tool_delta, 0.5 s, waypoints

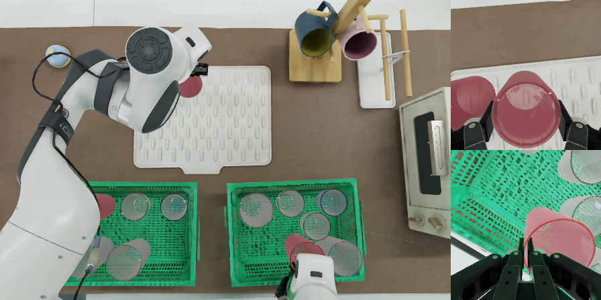R 181 751 -211, 7 99 8, 76 -11 64, 7. L -98 757 293, 3 96 28, 100 -1 -9, 68. Camera 879, 2 99 11, 100 -2 0

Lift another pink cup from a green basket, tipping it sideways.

R506493485503499500493 L496499486500500500512
